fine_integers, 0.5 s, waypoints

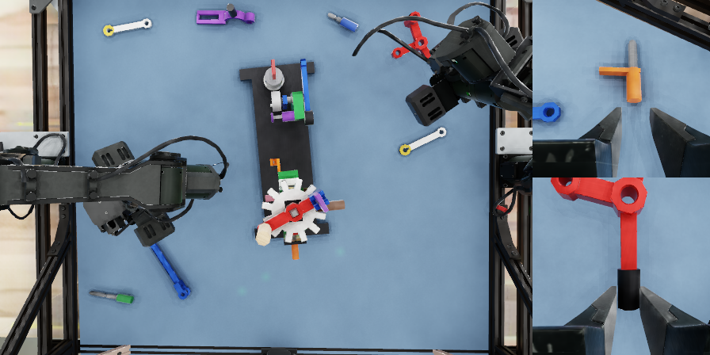R 177 -303 62, 36 6 -93, 58 -80 17, 16. L -56 295 45, -26 57 -78, 88 48 5, 21. Camera 4 2 697, -2 3 -100, 0 -100 -3
17718,-30272,6215,28701,9758,5713,1582,-5597,29524,4524,-12788,-21965,-5104,2115

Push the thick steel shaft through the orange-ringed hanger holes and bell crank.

17737,-30278,6195,28695,9758,5696,0,-5635,29964,4788,-12745,-21519,-5225,2254
